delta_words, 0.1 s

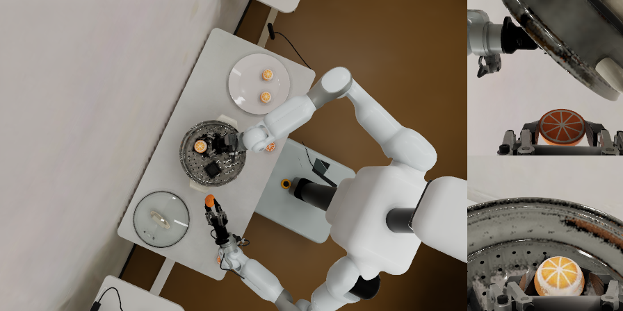R -138 1284 89, -76 64 -6, -9 0 100, 75. L -88 1201 -147, -30 -24 92, -74 67 -7, 53. Camera 1466, 1 100 4, 100 -1 0

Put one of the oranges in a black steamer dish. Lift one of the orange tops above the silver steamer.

R right 1 up 1 away 1 tipaway 0 open 1 L right 0 tipaway 0 close 11
